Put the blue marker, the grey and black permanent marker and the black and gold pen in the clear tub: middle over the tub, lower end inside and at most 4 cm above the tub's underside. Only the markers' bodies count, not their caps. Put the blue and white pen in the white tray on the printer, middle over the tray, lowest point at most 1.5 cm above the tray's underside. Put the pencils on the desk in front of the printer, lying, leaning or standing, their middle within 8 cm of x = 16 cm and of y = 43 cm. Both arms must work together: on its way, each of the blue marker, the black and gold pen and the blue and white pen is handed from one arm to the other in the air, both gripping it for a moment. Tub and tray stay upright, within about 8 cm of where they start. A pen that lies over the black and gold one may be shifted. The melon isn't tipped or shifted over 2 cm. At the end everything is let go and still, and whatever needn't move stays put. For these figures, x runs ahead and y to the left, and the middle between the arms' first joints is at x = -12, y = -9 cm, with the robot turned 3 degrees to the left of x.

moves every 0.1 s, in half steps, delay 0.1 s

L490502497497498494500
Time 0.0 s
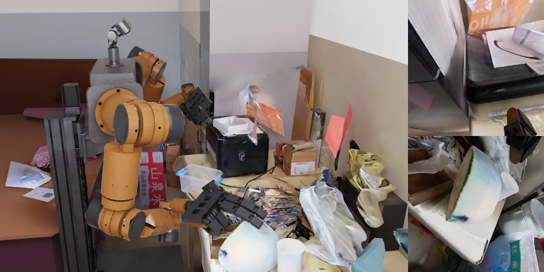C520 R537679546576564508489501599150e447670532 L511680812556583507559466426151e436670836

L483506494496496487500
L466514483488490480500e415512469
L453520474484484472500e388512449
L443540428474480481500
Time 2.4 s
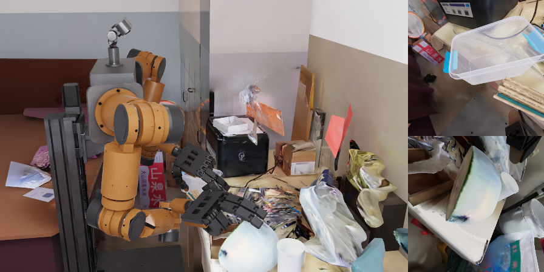C520 R537679546576564508489501599150e447670532 L500718692505592539600494502151e418669775

hold
L500500500500500498460
L500500500500500500460
L500500500500500500463
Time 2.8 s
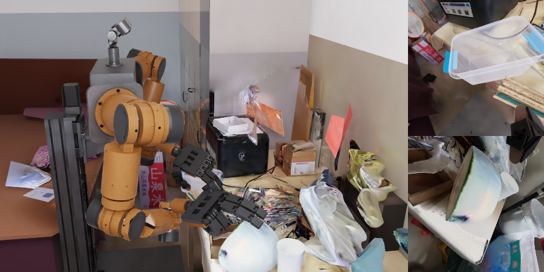C520 R537679546576564508489501599150e447670532 L501718692505592539600493502112e419669775

L500500500500498500463
hold
hold
hold
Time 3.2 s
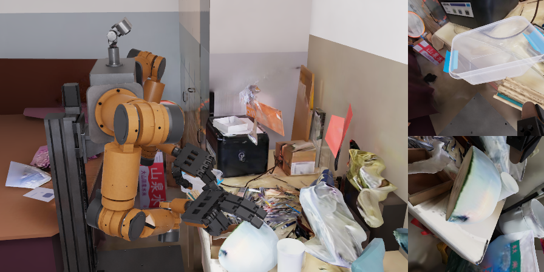C520 R537679546576564508489501599150e447670532 L501718692505592539600493503075e420669775

L500516498500502498500
L501534496499502494500
L503550496501504492500
L503562496503506490500
L504548499501502492500
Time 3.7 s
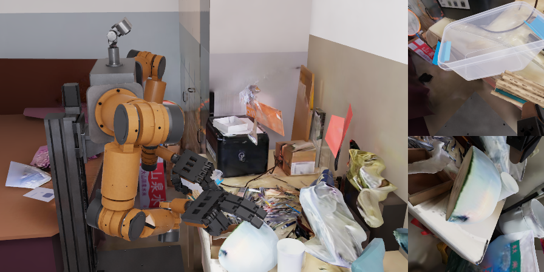C520 R537679546576564508489501599150e447670532 L500727691509592538599490501075e425671778

L504534501
L502528500
L502526500e525498497
L502514500e518500498
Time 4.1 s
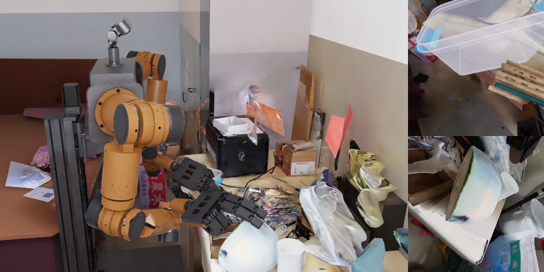C520 R537679546576564508489501599150e447670532 L500736691511592539599487501075e431671777

hold
hold
hold
L500500500500502500460
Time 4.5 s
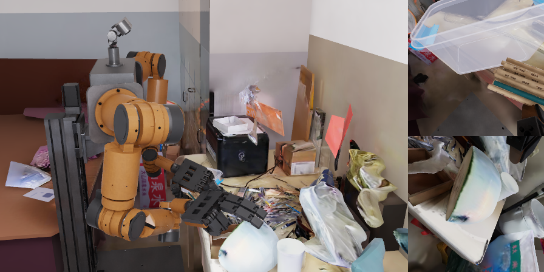C520 R537679546576564508489501599150e447670532 L501737691512591539599487501075e433671777

L500500500500502500460
L500500500500500500481
L500500500500500500483
L498500500500500500495
